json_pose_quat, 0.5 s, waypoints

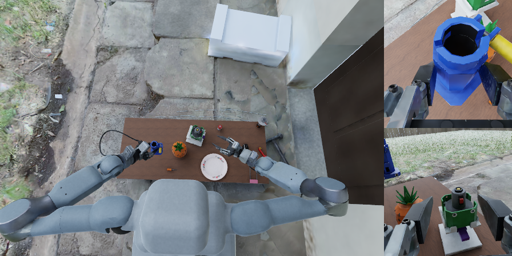R 379 -160 376, 50 85 -18, 86 -51 0, 54. L 330 184 375, 49 -50 -72, -71 -71 1, 44. Camera 70 -38 1529, 31 1 -95, 3 -100 0
{"right": {"position": [0.379, -0.160, 0.376], "rotation": [0.319, -0.667, -0.380, -0.556], "gripper": 0.054}, "left": {"position": [0.330, 0.184, 0.375], "rotation": [0.148, 0.858, -0.352, 0.344], "gripper": 0.044}}

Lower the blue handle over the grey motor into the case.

{"right": {"position": [0.380, -0.160, 0.377], "rotation": [0.320, -0.666, -0.378, -0.558], "gripper": 0.055}, "left": {"position": [0.360, 0.130, 0.411], "rotation": [0.157, 0.843, -0.382, 0.345], "gripper": 0.032}}
